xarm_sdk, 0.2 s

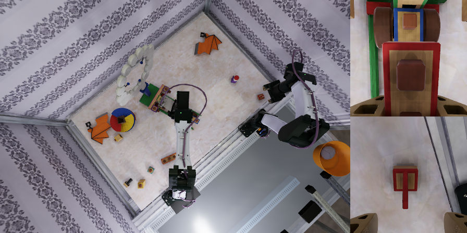R 90 -441 82, -1 2 -100, -93 36 2, 55. L 379 17 94, 39 0 -92, 32 -94 14, 31. Camera 259 98 950, 9 -6 -99, -65 -76 -1
right.set_servo_cartesian([89.9, -441.2, 81.6, 179.1, 0.8, -111.2])
right.set_gripper_position(485)
left.set_servo_cartesian([379.3, 17.2, 94.3, 171.5, -21.7, 22.0])
left.set_gripper_position(277)

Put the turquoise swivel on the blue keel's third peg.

right.set_gripper_position(492)
left.set_servo_cartesian([379.6, 19.6, 90.3, 171.8, -21.5, 21.9])
left.set_gripper_position(0)
